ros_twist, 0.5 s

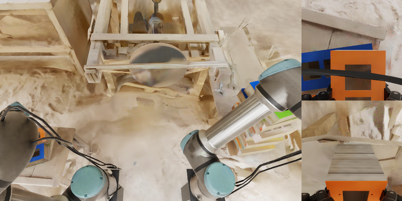R 445 -716 107, 8 51 -86, -99 16 0, 78. L 161 692 71, 0 0 -100, -17 99 0, 79. Camera -106 14 937, 54 -1 -84, -1 -100 0

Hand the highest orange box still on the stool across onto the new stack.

right_twist: {linear: {x: -0.003, y: -0.023, z: 0.066}, angular: {x: 0.00, y: 0.00, z: 0.00}}
right_gripper: {position: 0.088}
left_twist: {linear: {x: 0.000, y: -0.006, z: 0.056}, angular: {x: -0.01, y: 0.00, z: -0.02}}
left_gripper: {position: 0.060}
